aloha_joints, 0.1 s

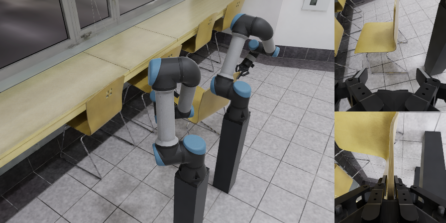R joints -270 -59 101 -91 -76 -5, 189 -728 33, 26 64 -73, -96 11 -25, 12. L joints -227 -75 142 -197 -118 49, 338 -36 122, 4 -73 -69, -95 18 -24, 85. Camera -466 1230 1249, 44 -65 -62, -83 -56 0
[-3.962, -1.307, 2.485, -3.435, -2.052, 0.856, 1.00, -4.720, -1.024, 1.770, -1.594, -1.322, -0.092, 0.14]

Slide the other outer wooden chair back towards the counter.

[-3.962, -1.307, 2.485, -3.435, -2.052, 0.856, 1.00, -4.743, -1.070, 1.837, -1.618, -1.313, -0.084, 0.00]
